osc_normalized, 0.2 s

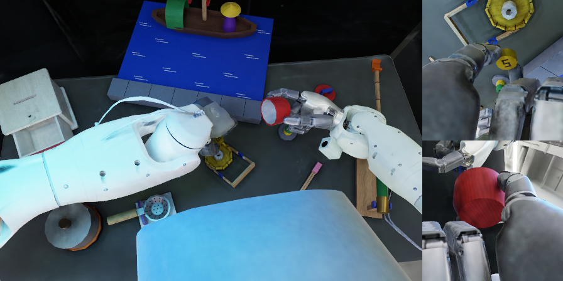R 452 -139 187, -26 93 26, -84 -35 41, 59, tips -49 -62 202, -47 -133 201, -20 -77 98, -1 -80 91, 17 -86 81. L 424 -2 133, 1 0 -100, 88 -48 0, 18, tips -42 85 193, -43 113 195, -20 75 101, 0 78 94, 18 84 83. Camera 173 44 791, 36 -4 -93, -11 -99 0

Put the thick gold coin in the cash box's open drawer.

[0.000, 0.000, 0.000, 0.000, 0.000, 0.000, 0.67, 0.000, 0.000, 0.000, 0.000, 0.000, 0.000, 0.000, 0.000, 0.000, 0.000, 0.000, 0.000, 0.000, 0.000, 0.000, 0.033, 0.046, -0.005, 0.017, -0.017, -0.001, 1.00, 0.000, 0.000, 0.000, 0.000, 0.000, 0.000, 0.000, 0.000, 0.000, 0.000, 0.000, 0.000, 0.000, 0.000, 0.000]
